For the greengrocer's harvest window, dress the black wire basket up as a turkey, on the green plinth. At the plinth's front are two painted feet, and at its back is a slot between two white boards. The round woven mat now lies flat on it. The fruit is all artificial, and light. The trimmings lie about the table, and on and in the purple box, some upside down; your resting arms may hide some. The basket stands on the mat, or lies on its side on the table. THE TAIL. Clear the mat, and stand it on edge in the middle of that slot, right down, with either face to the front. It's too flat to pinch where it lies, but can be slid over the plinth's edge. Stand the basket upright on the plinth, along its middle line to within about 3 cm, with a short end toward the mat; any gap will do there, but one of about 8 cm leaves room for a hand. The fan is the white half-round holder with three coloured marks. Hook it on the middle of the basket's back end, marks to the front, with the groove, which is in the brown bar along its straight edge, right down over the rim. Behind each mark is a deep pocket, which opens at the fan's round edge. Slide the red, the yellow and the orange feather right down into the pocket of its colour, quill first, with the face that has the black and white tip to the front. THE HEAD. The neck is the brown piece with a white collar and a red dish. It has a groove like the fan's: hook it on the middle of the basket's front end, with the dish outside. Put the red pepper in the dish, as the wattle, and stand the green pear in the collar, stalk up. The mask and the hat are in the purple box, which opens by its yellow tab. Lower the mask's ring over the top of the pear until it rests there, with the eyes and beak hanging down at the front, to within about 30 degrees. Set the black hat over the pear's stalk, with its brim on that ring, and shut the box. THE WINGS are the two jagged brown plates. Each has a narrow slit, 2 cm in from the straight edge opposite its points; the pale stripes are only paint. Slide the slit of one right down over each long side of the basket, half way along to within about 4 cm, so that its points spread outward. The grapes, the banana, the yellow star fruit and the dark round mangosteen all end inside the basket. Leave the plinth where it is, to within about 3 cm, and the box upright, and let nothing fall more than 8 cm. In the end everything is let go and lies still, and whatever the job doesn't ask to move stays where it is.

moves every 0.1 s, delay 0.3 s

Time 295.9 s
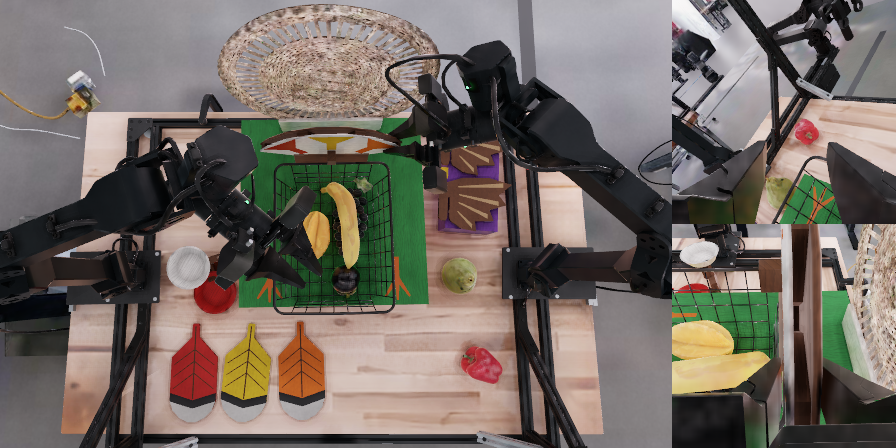C582 R524656305418557499498500600015 L495632249573533440434556450030

R500510499
R500510499
R500506500
R500506499
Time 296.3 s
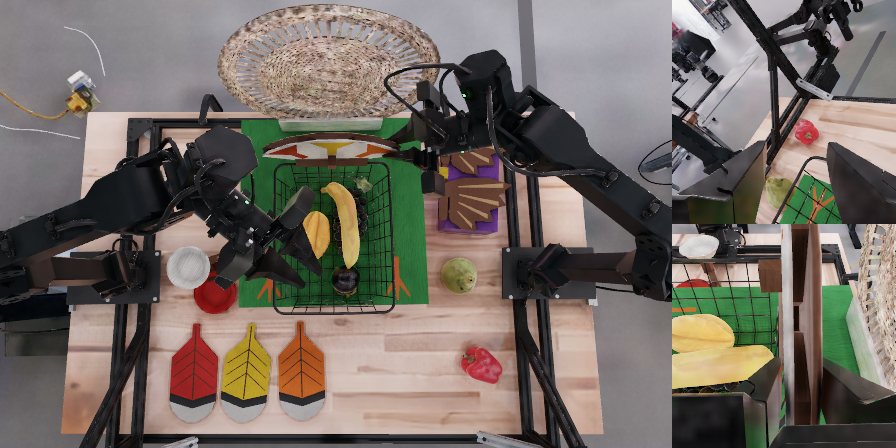C582 R524660304418557499498500600015 L495632249573533440434556450030

R500506499
R499507499
R499506499
R500505500
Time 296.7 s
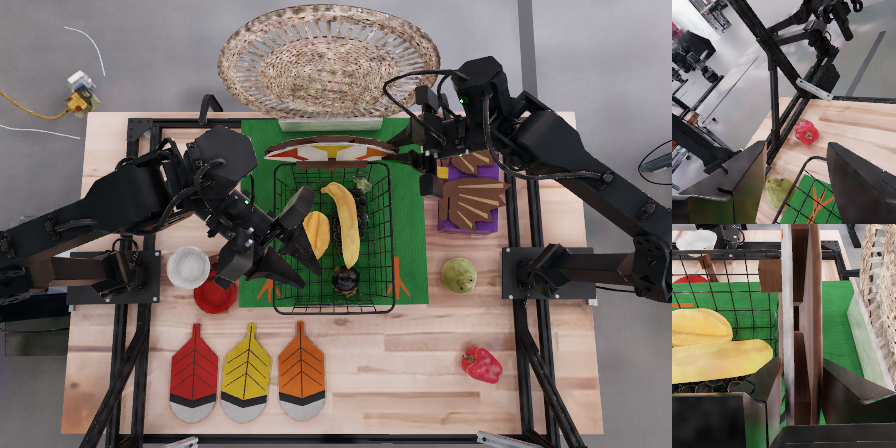C582 R524664304418557499498500600015 L495632249573533440434556450030

R500506500
R500504500
R500504499
R500504499
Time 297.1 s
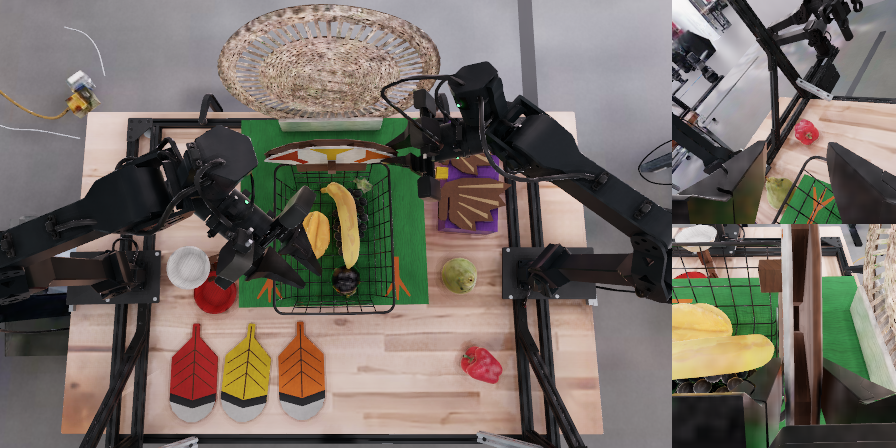C582 R524666303418557499498500600015 L495632249573533440434556450030

R500505500
R500504500
R500505499
R500505500
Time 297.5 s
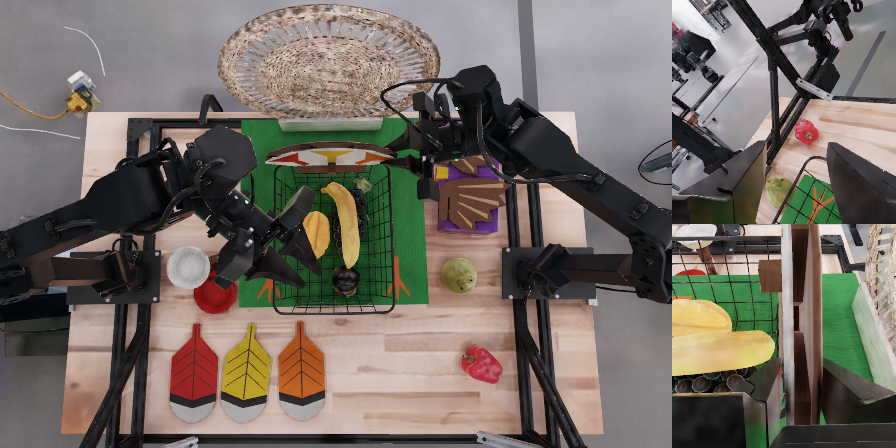C582 R524667303418557499498500600015 L495632249573533440434556450030

R500505500
R500504500
R500503500
R499500500
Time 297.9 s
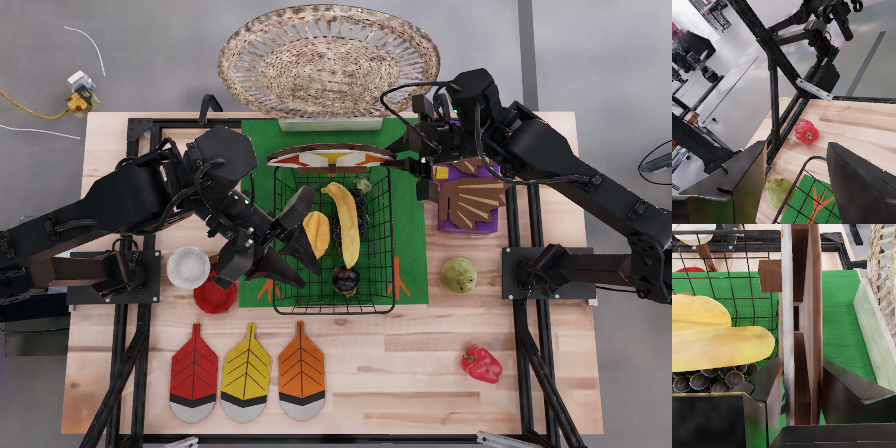C582 R524669303418557499498500600015 L495632249573533440434556450030

hold
hold
hold
hold
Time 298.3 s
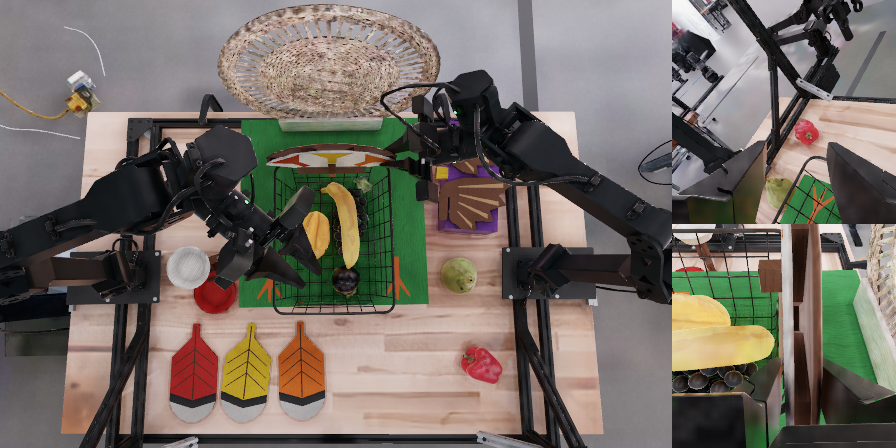C582 R524670303418557499498499600015 L495632249573533440434556450030

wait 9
R501501500501499500518
R500500499501499500518
R500500500500500500515
hold
hold
hold
hold
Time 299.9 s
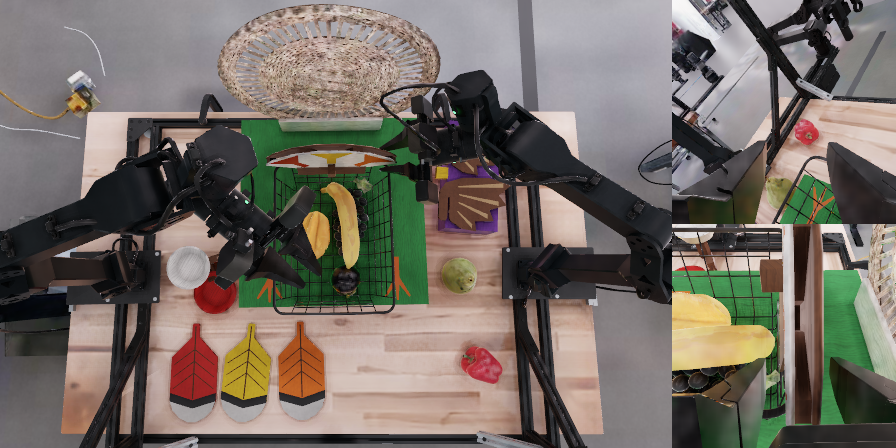C582 R524670303418557499498499600031 L495632249573533440434556450030

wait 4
R507495501
R522486501
R533478500
R529480499
R515491498
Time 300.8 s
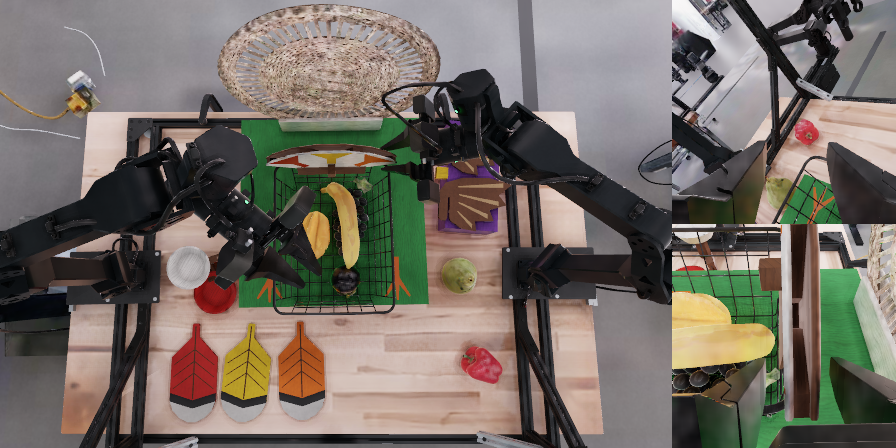C582 R527668303418557499498500600031 L495632249573533440434556450030

R503498499
hold
hold
hold
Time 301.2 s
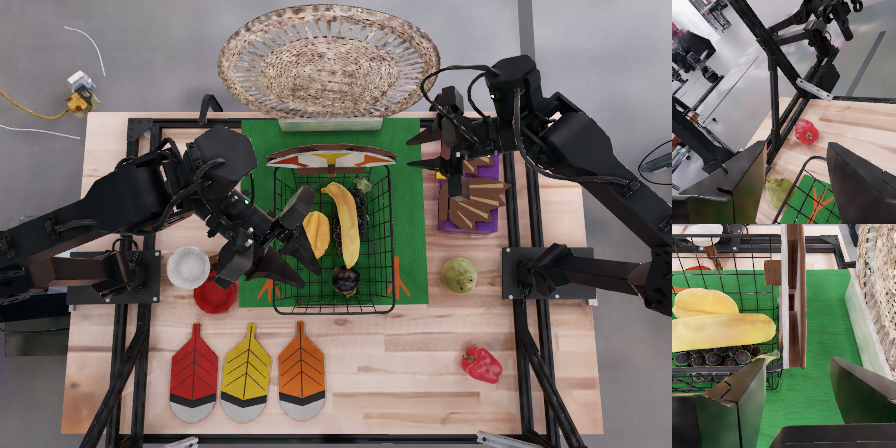C582 R535662303418557499498499600031 L495632249573533440434556450030

hold
R509507506501501496500
R530522515501502489500
R547530521501501484500
R542525515499500486500
R520512505499500493500
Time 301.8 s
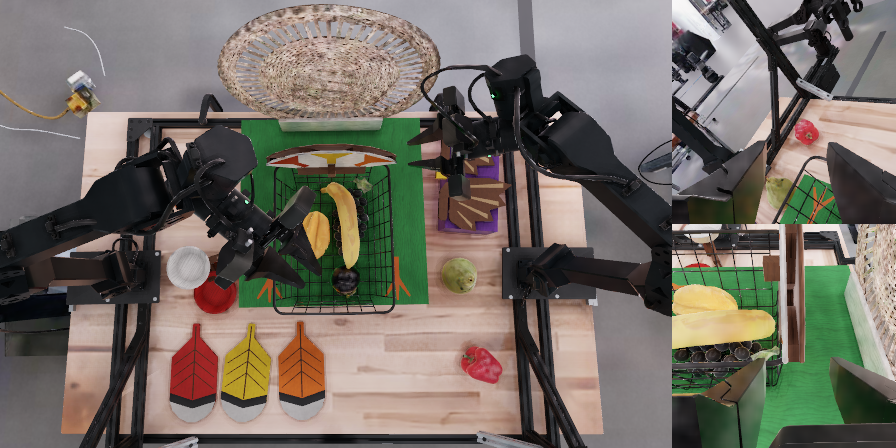C582 R538664304420560499499499600031 L495632249573533440434556450030

R504502501
hold
hold
hold
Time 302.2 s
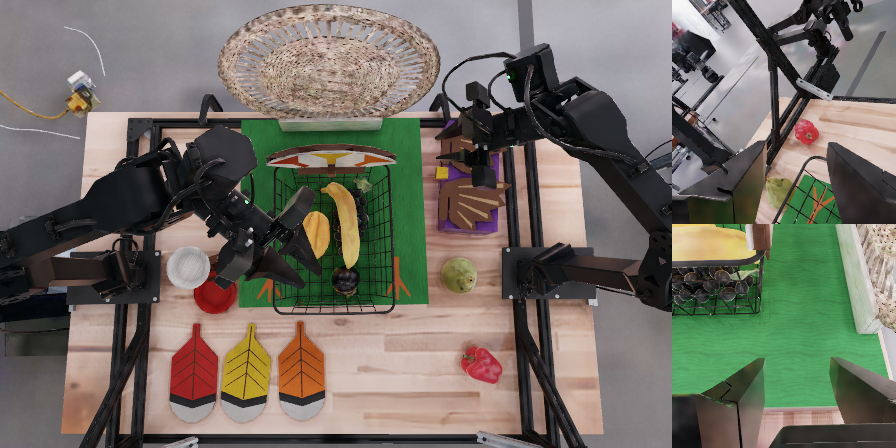C582 R550672309430571499498500600031 L495632249573533440434556450030

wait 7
R505505506501501498500
R520519520503503492500
R541535535505506484500
R562547542504506477500
R577551540502505473500
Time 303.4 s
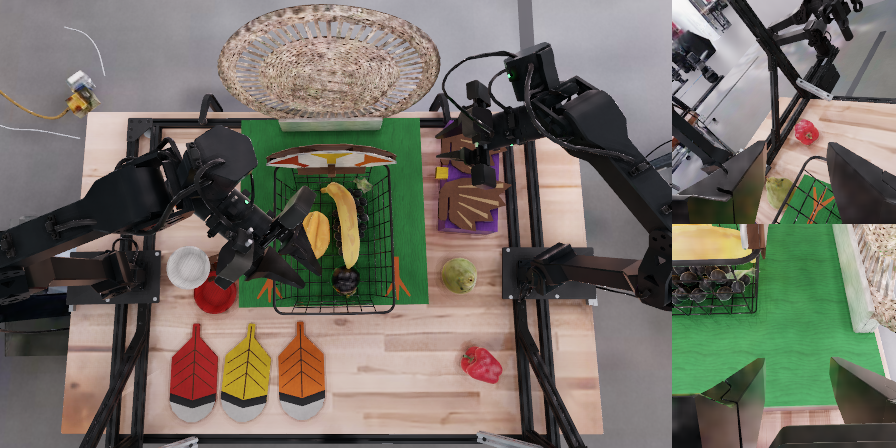C582 R553674312432573502500498600031 L495632249573533440434556450030

R585551530499502472500
R582544517495500475500
R567533506494498481500
R542520501495498488500
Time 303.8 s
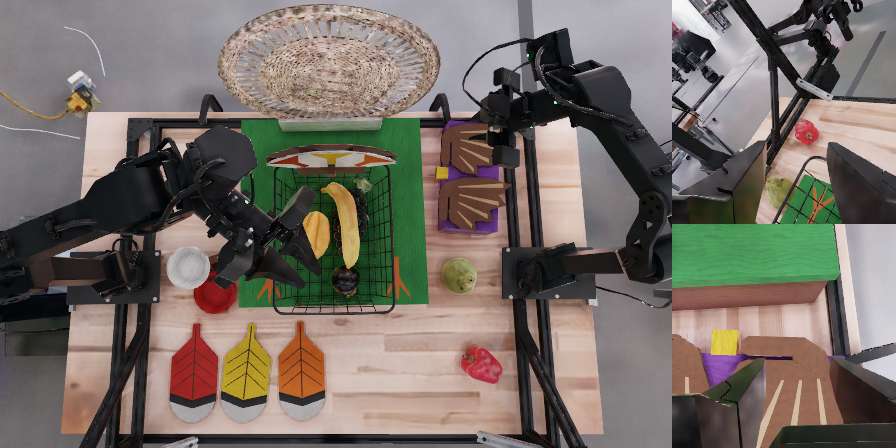C582 R582693327461592508504494600031 L495632249573533440434556450030

R517508500498499495500
R503502500
hold
hold
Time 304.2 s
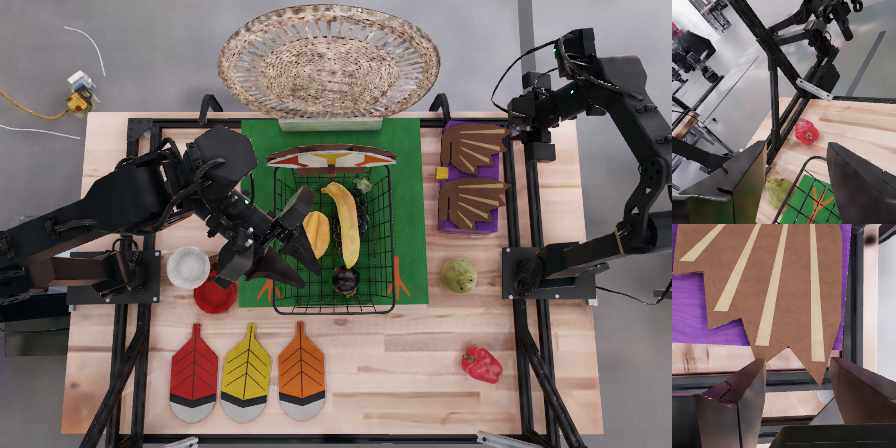C582 R601702328478598501501500600031 L495632249573533440434556450030

hold
hold
R499503500499500500540
R498505500500500501540
R498508500500500501536
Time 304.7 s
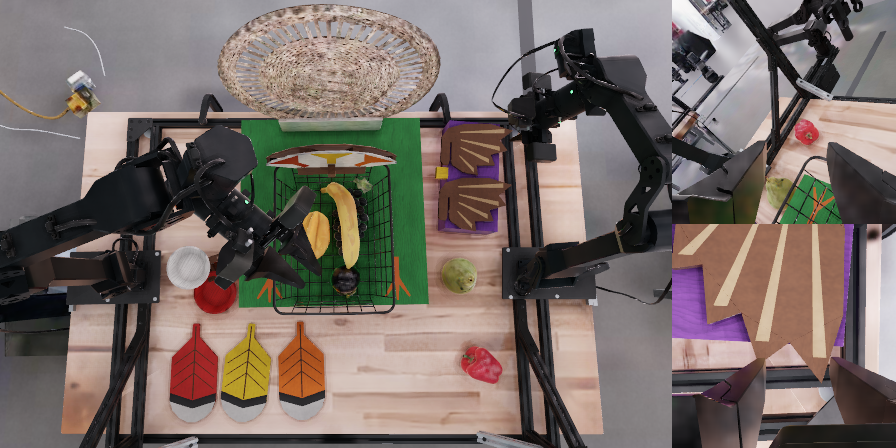C582 R601702328478598501501500600031 L495632249573533440434556450030

R497510500500500500517
R498506500500500500506
R498506500
R499506501
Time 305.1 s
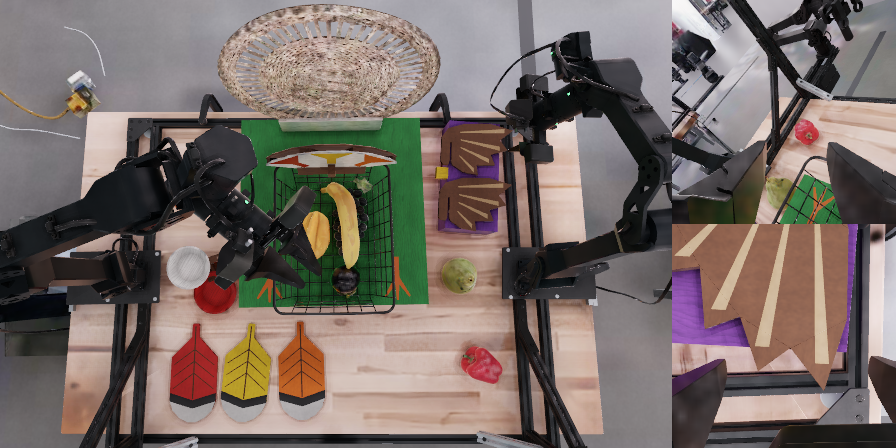C582 R600705328477597501501500600078 L495632249573533440434556450030

R498506500
R498506500
R498506500
R499505500
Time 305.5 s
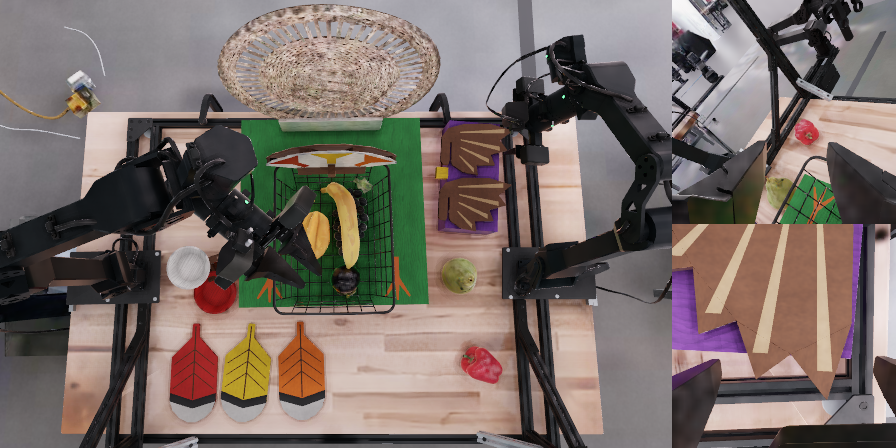C582 R599707328477597501501500600079 L495632249573533440434556450030

R500504500
R499504500
R498505500
R499505500
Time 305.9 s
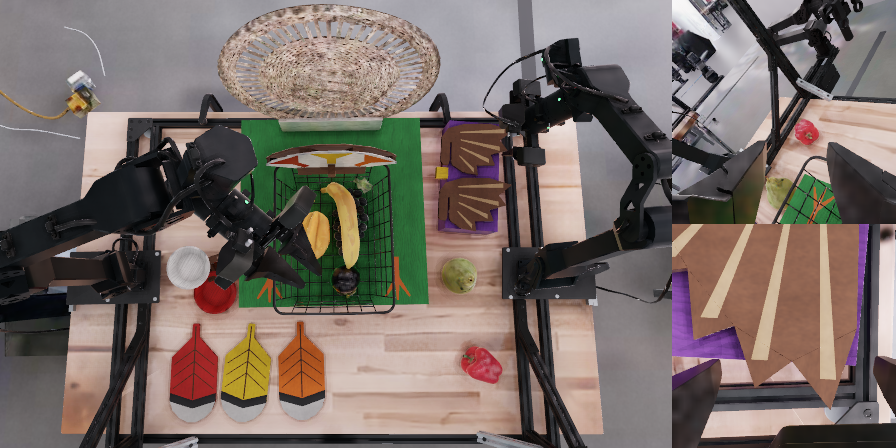C582 R599709328477597500500500600079 L495632249573533440434556450030

R499505500
R499505501
R499505500
R499505500
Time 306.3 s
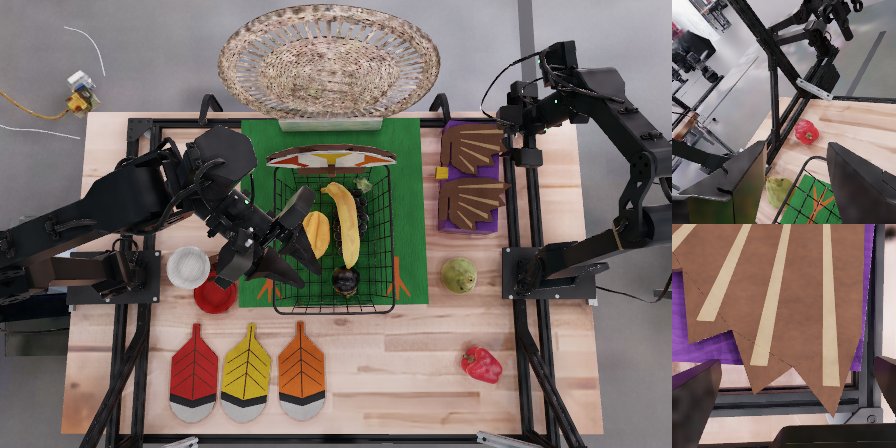C582 R598711328477597501500500600079 L495632249573533440434556450030

R499505500
R499503501
hold
hold
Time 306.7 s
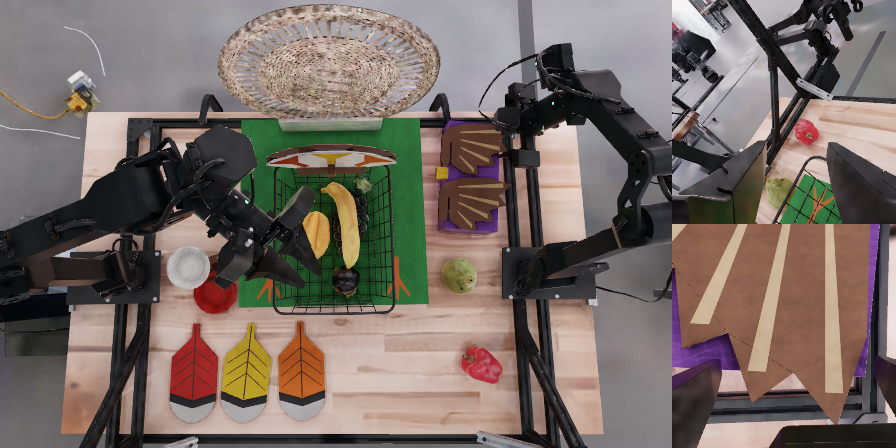C582 R598713328477597501501500600079 L495632249573533440434556450030

hold
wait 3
R500500500500500500460
R501499500500500500460
R500500500500500500460
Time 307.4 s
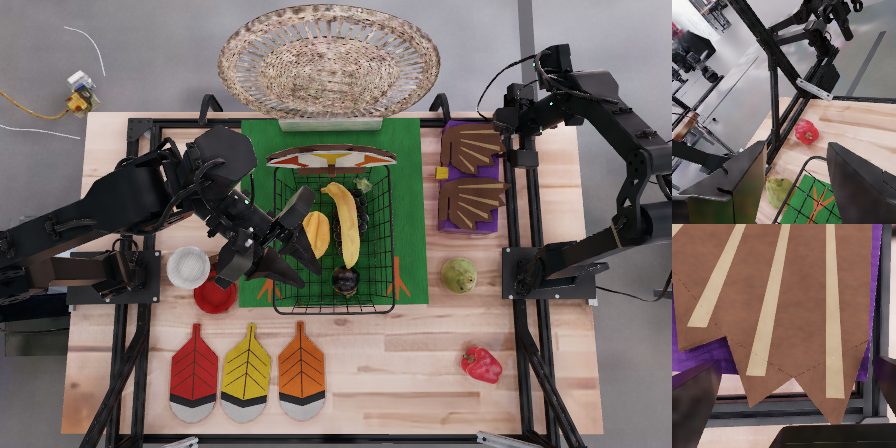C582 R598713328477597500501500600079 L495632249573533440434556450030

R500500500500500500460
R500500499500500500460
R500500500500500500460
hold
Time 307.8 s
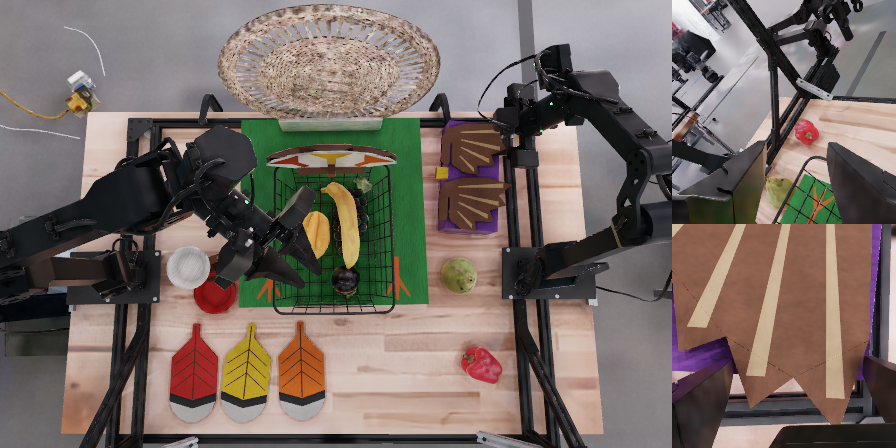C582 R598713328477597501501500600067 L495632249573533440434556450030

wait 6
R490489497502495502490
R466461487507482506490
R440428468513467511490
R428407443517456515490
R437406423518454516490
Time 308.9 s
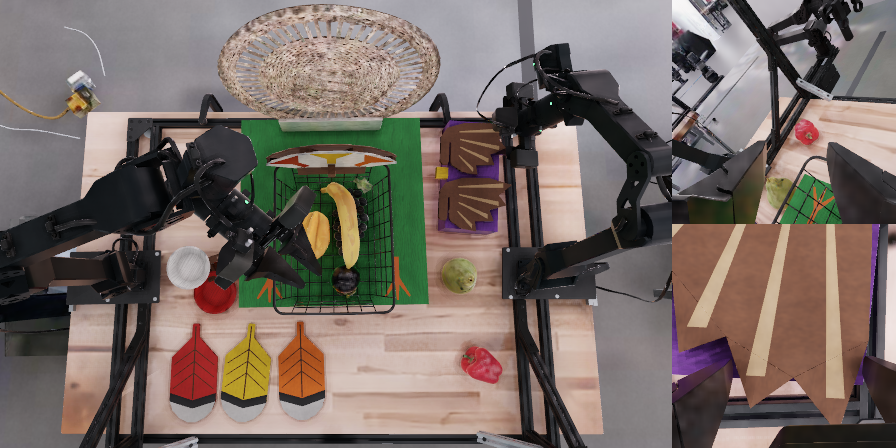C582 R595710328476597502496497600067 L495632249573533440434556450030

R458421419515460514490
R480450442510474510490
R493479475504489505490
R499496495
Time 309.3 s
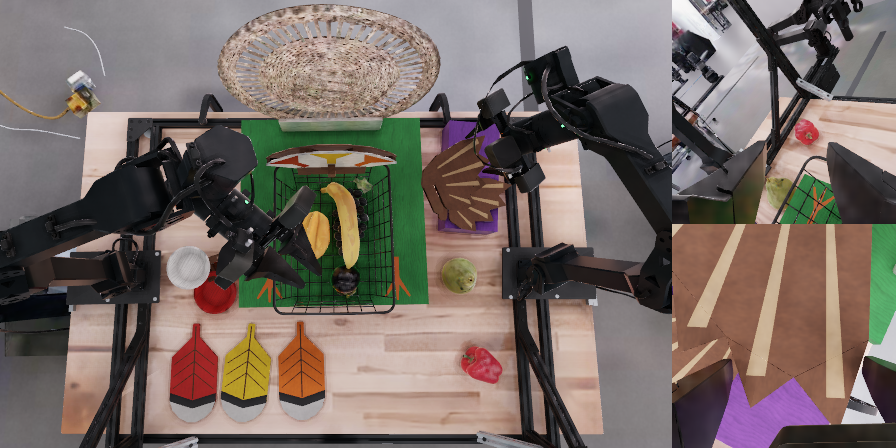C582 R570676305455589501446471579067 L495632249573533440434556450030

hold
hold
hold
R491498500499498502490
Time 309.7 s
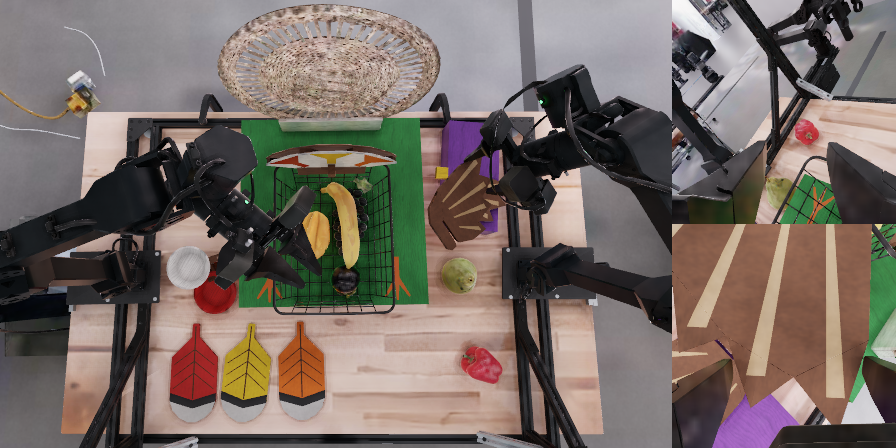C582 R566667295449586499436463567067 L495632249573533440434556450030

R464493498497493509490
R432485490494486518490
R407477475489479524490
R398475456484474525490
R403475438482470523490
R420478429481470519490
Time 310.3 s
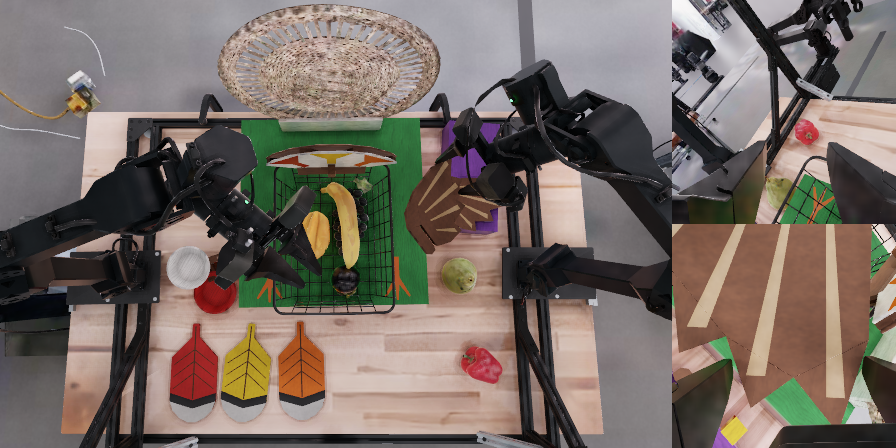C582 R548663292437576486435457562067 L495632249573533440434556450030

R443483433484474514490
R468490455490483508490
R488496482496493503490
R498499497
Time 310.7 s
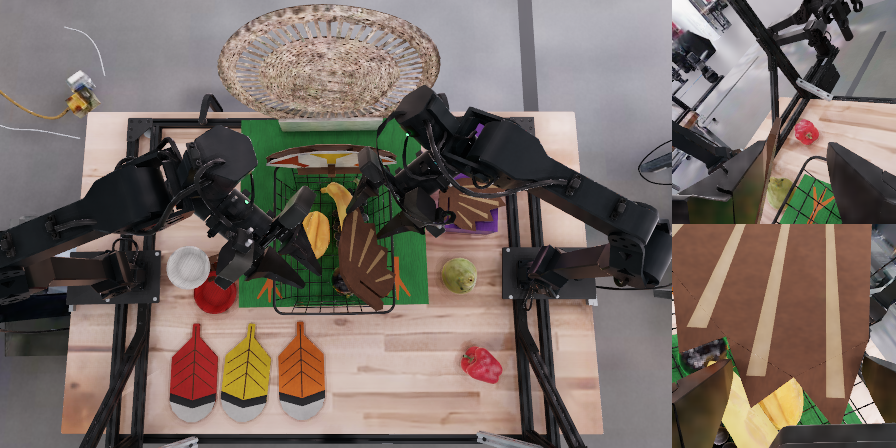C582 R509655265433544441427450546067 L495632249573533440434556450030

hold
hold
hold
L511504492
